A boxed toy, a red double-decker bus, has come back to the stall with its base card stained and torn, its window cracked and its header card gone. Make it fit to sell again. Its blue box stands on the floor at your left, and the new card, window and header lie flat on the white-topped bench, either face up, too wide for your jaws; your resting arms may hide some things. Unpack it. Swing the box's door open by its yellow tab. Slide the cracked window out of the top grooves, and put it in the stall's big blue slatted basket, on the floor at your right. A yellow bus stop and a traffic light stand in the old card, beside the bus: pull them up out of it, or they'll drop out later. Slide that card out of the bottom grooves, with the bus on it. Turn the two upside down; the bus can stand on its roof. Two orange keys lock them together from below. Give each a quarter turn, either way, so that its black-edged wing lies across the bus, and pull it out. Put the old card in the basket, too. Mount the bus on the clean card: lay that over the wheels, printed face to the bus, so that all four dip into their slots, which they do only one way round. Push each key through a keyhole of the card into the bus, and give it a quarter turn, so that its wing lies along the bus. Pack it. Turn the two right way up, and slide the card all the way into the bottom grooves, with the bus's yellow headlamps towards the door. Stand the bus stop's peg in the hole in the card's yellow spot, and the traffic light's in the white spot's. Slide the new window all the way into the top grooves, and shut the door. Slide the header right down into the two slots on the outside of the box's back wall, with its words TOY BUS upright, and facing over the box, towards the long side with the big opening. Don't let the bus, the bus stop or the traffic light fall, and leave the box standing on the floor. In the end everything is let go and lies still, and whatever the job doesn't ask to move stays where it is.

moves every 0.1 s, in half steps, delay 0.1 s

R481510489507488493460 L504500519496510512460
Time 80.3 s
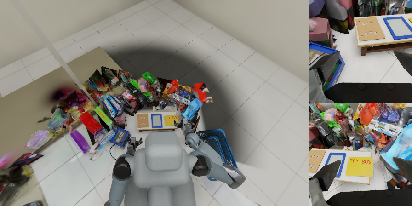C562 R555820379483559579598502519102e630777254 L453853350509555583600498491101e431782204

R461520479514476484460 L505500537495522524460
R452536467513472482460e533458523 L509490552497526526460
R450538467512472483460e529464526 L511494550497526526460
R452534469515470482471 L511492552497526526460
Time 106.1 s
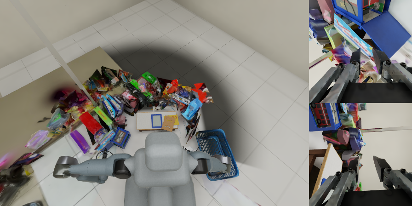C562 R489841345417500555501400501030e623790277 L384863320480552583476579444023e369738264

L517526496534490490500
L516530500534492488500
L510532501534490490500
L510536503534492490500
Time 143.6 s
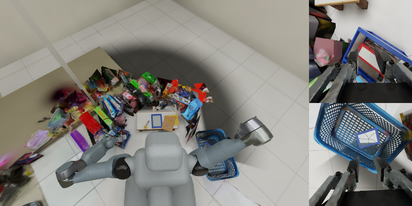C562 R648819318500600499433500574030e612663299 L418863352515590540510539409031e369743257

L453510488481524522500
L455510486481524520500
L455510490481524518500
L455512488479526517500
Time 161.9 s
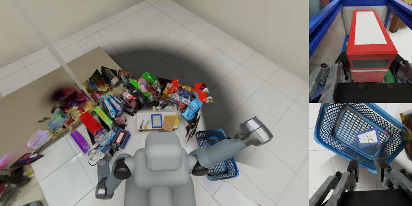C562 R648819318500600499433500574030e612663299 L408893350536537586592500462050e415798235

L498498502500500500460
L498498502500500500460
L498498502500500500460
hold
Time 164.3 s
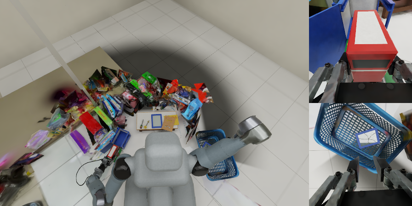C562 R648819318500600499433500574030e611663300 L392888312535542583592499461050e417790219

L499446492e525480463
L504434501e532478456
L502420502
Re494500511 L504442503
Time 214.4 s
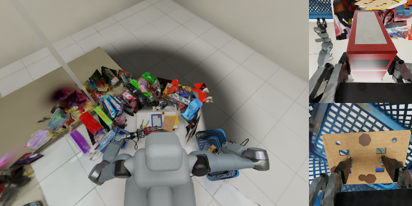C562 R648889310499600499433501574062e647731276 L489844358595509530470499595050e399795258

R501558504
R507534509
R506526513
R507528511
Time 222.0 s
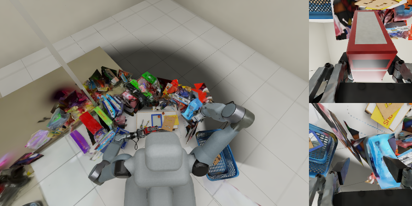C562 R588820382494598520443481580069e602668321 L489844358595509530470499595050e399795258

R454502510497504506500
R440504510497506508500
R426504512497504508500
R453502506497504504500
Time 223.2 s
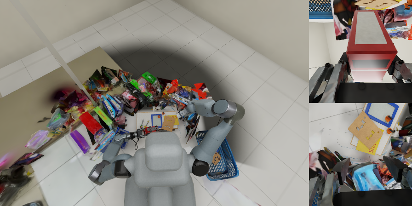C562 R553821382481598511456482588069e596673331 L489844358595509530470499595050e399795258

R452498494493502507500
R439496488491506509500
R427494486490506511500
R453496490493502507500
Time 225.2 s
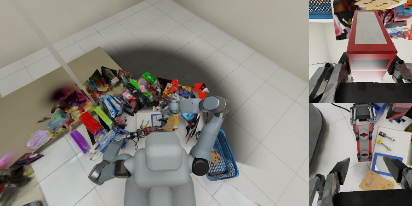C562 R504820364457589485470501595069e587684344 L489844358595509530470499595050e399795258

R488518496e508526513
R488514498
R490512501
R492510501498500502500
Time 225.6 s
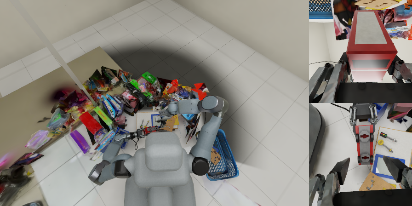C562 R502823363456589485470501595069e587687346 L489844358595509530470499595050e399795258

R492510499
R492512501
R492506501
R496502501e510510501
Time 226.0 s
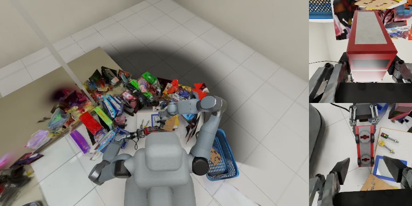C562 R500825362456588484469502595069e586689347 L489844358595509530470499595050e399795258

Re512508500
hold
hold
hold
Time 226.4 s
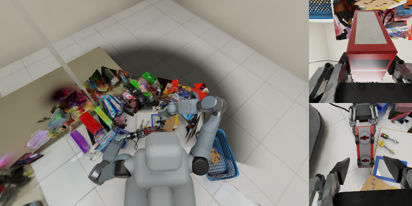C562 R500825363456588484470502595069e586692348 L489844358595509530470499595050e399795258

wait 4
R488524496
R477548493
R483536490
R485530492
R482534498e498538516
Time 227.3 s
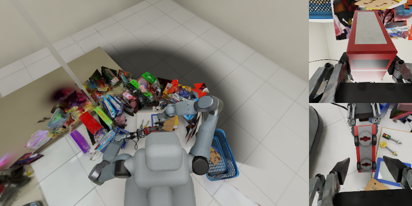C562 R497832362456588485470502595069e584696351 L489844358595509530470499595050e399795258

R483534492e502542514
R485526494
R486522496
R488520496
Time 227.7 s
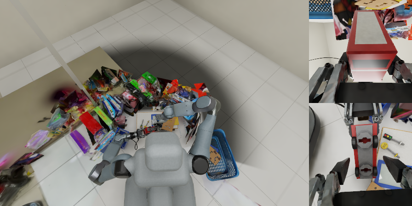C562 R494838360456588484470502595069e583702354 L489844358595509530470499595050e399795258

R492512497e507522505
R494510499e514522504
R492510497
R492512497
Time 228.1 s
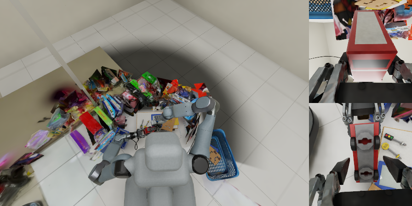C562 R493841360456588484470502595069e583706355 L489844358595509530470499595050e399795258

R492514497
R492512497
R494506497e508516501
Re510512499
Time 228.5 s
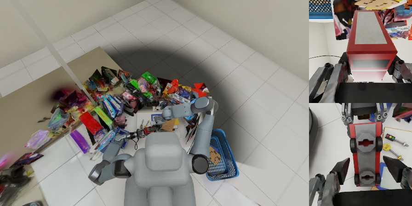C562 R492843360456589484469502595069e583708356 L489844358595509530470499595050e399795258

R498500500502500500460
R500500500502500500460
R498500498500500500460
R498498500500500500460
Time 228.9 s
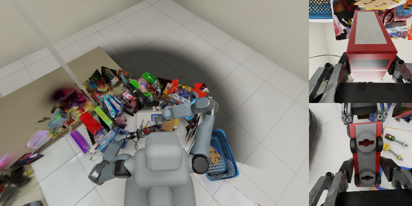C562 R492843360456589485470501595050e584709356 L489844358595509530470499595050e399795258

R498498500500500500460
R498500500500500500460
hold
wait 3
L500500500500500500514
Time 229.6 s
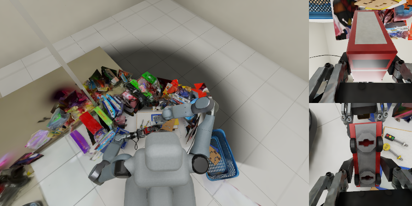C562 R492843360456589485470501595050e584709356 L489844358595509530470499595050e399795258

L500500500500500500514
L500500500500500500512
hold
hold
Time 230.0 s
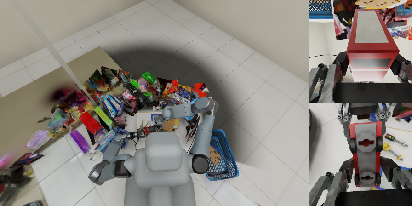C562 R491843360456589485470501595050e583709356 L489844358595509530470499595062e398794257

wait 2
L471500492
L442496482
L432500479
L444500482
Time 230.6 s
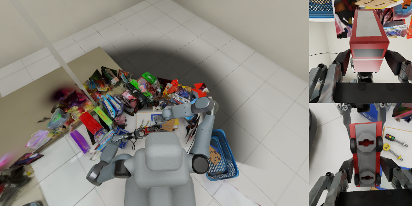C562 R491843360456589485470501595050e584710356 L481843356595508530470499595062e396792256

Re514512498 L456500484
Re516514498 L473502490e506502483
L479502491e510506483
L479500493
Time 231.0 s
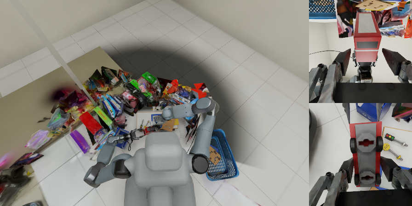C562 R491843360456589485470501595050e585711355 L475842353595509530470499595062e394790254

L476500495
L481500493
L483502494e508504487
L483502494e510506487
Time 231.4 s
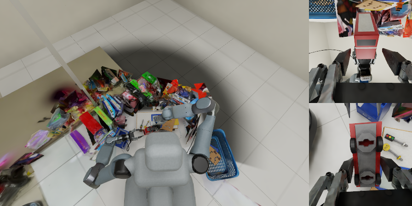C562 R491843360456589485470501595050e586711355 L471842352595509530470499595062e394789252

Re510510497 L484502496
Re512510498 L485502494
L491500495
R500498500510478503490 L494500497
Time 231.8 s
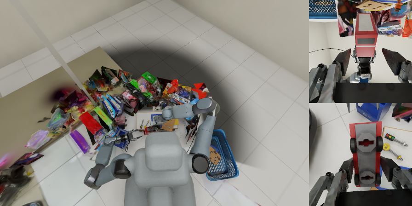C562 R491843360456589485470501595050e586712355 L468842352595509530470499595062e395790251

R500498500521458507490
R502500502531438510490
R502500498537422513490 Le509508493
R504500499543414514490 Le511508493
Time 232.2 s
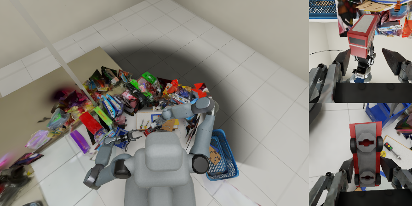C562 R491843359456588484432479570050e583709356 L468842351595509530470499595062e395790251

R503500504546410514490e488488500
R502500498545408514490e494496501
R497498496542408516490
R498500498544408516490
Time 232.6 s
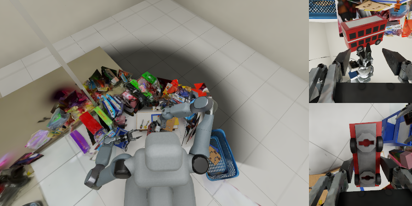C562 R491843359457589484410456499050e581707356 L468842352595509530470499595062e396790250

R500500500544408516490
R501500496542408516490e506504499
R501498496544408516490e508506499
R498498500544408516490
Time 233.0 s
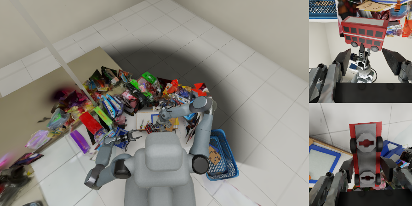C562 R492843360457589485443460428050e579706356 L468842351595509530470499595062e396791250

R497498496542408516490
R500498498542412516490
R502500498541416514490e490490499
R504500497533432510490e498498500
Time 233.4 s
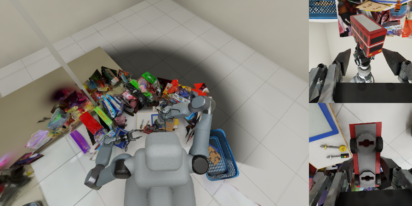C562 R492843360458589485508487401050e577704356 L468842351595509530470499595062e396791250

R497498496525448509490
R501500496512474504490
R503500496502494500490e504502501
Re508504499
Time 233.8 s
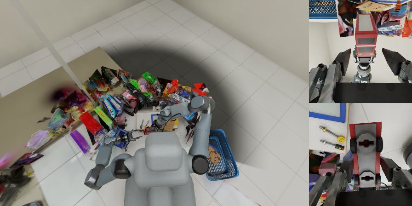C562 R492843360457589485530499405050e576703356 L468842351595509530470499595062e396791250

hold
R499500496
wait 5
L523506507
L548512515498498502500
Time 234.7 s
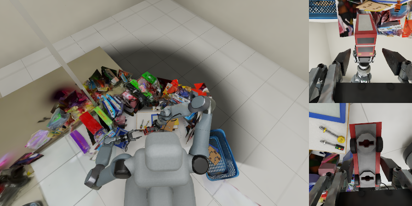C562 R492843359457589485530499405050e577703356 L469843352595510530470499595062e397792250

L560506518
L556502516
L533500510
L529500510
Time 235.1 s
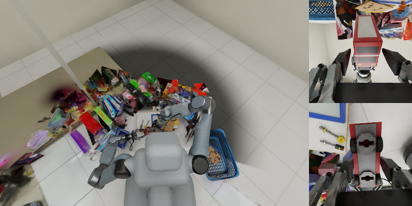C562 R492843359457589485530499405050e577703356 L479844355595510531469500595062e401795252

L531502512
L535500511
L519500507
L515500506e492498513
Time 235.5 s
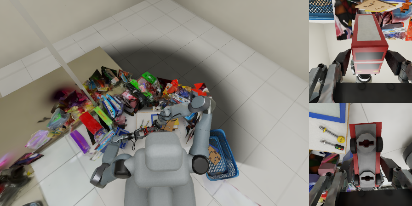C562 R492843359457589485530499405050e577703356 L484845356595510531469500595062e402797253

L515500506e492496513
L518500504
L515500506
L515500506
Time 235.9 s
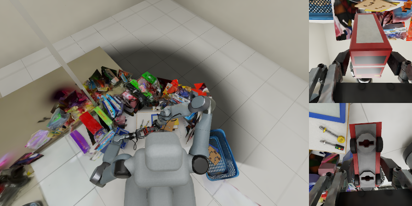C562 R492843359457589485530499405050e577703356 L487845358595510531469500595062e402797255

L516500504
L514500504e492496513
L508500503e490494513
hold
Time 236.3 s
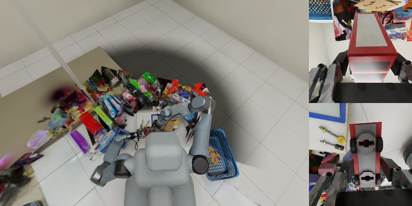C562 R492843359457589485530499405050e577703356 L490845358595510531469500595062e402797256

L500500500500500500460
L500500502500500500460
L500500502500500500460
L500500500500500498460
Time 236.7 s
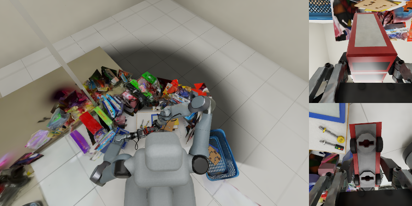C562 R492843359457589485530498405050e577703356 L490845358595510531469500595050e402797256

L500500500500500498460
L502500500500500500460
hold
hold
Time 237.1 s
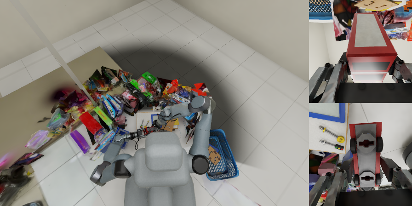C562 R492843359457589485530498405050e577703356 L490845358595510531469500595050e402797256

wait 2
R500498500500500500518
R500498500500500500518
R500498500500500500515
R500500500500500500505
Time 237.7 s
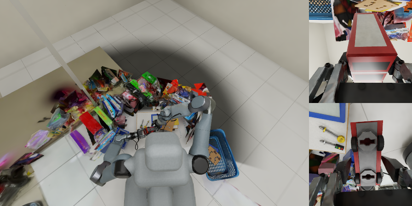C562 R491843359457589485530499405066e577703355 L490846358595510531469500595050e402797256

hold
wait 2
R517468506
R535434513
R547410525
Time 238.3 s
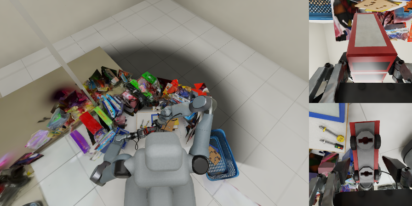C562 R494836360457589484531498405066e580699353 L490846358595510531469500595050e402797256

R553406525500504498500
R553446539502514488500
R554488552503524480500
R536504535502518486500e506498497
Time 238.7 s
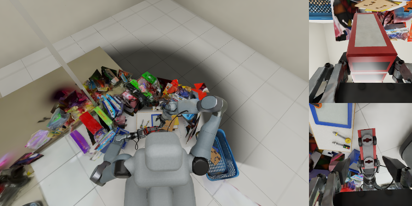C562 R505825367462592488521496402066e586689347 L490845358595510531469500595050e402797256

R537510539502518486500e506504499
R546516545500524482500
R536512535502518486500
R540512534502518486500
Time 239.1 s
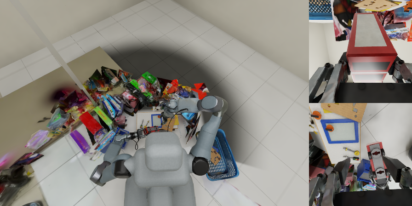C562 R512827374470595494507496400066e586688347 L490845358595510531469500595050e402797256

R553516539501524480500
R542512534500518484500
R542512530500518484500
R558518532501524480500e491504505
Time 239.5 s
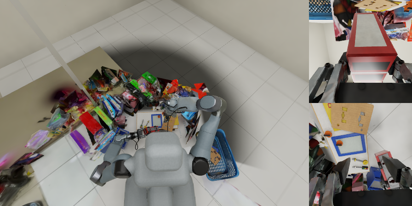C562 R521829380481598497492495400066e584688347 L490845358595510531469500595050e402797256

R545514526502518486500
R545514522500518484500
R561516524499522478500
R548514521500516484500
